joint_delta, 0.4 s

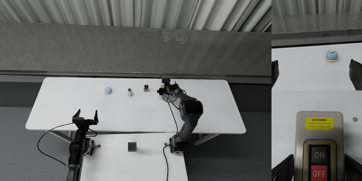R joints 7 102 -55 -11 20 14, 388 -266 45, 45 -1 -89, -2 -100 0, 57. L joints -1 0 3 -7 12 5, 184 277 174, 99 -6 -14, -7 -99 -7, 100. Camera -170 -17 1029, 51 -2 -86, -3 -100 0

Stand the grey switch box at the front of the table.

R571393601410504643485
